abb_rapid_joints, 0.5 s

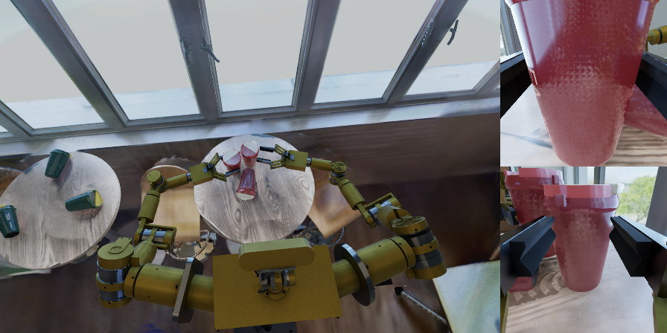R joints -70 71 80 -58 116 57 -104, 573 -38 102, 33 94 -5, 94 -33 1, 53. L joints 48 82 -89 -41 -101 67 99, 546 78 94, 23 -97 4, -97 -23 0, 78. Camera -125 50 1318, 46 -2 -89, -10 -100 -2
T_ROB_R: MoveAbsJ [-70.3,70.8,80.2,-58.1,115.6,57.4,-104.2], vmax, fine, tool0;
T_ROB_R: g_MoveTo 52.7;
T_ROB_L: MoveAbsJ [48.5,82.4,-88.9,-40.8,-100.9,66.8,99.1], vmax, fine, tool0;
T_ROB_L: g_MoveTo 77.9;

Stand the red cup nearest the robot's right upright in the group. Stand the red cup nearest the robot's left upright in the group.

T_ROB_R: g_MoveTo 91.0;
T_ROB_L: MoveAbsJ [44.3,82.5,-91.9,-28.3,-101.7,72.5,107.4], vmax, fine, tool0;
T_ROB_L: g_MoveTo 68.8;
